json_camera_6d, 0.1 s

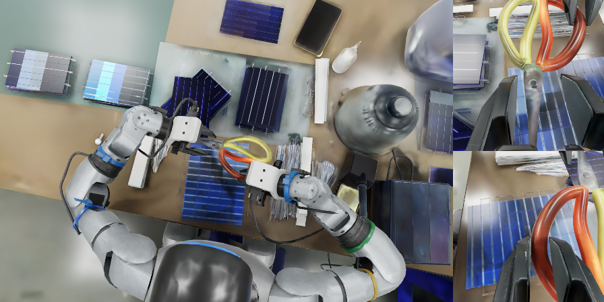R 37 58 732, -77 -12 63, 28 -95 16, 15. L -38 -15 732, 82 28 50, -23 96 -16, 36. Camera 864, 0 -15 -99
{"right": {"position": [0.037, 0.058, 0.732], "rotation": [-0.579, -0.301, -0.758, 0.283, -0.946, 0.160], "gripper": 0.015}, "left": {"position": [-0.038, -0.015, 0.732], "rotation": [0.527, -0.021, -0.850, -0.227, 0.960, -0.164], "gripper": 0.036}}

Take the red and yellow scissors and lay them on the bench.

{"right": {"position": [0.038, 0.058, 0.732], "rotation": [-0.579, -0.302, -0.758, 0.283, -0.945, 0.161], "gripper": 0.000}, "left": {"position": [-0.033, -0.015, 0.742], "rotation": [0.538, -0.010, -0.843, -0.224, 0.962, -0.155], "gripper": 0.037}}
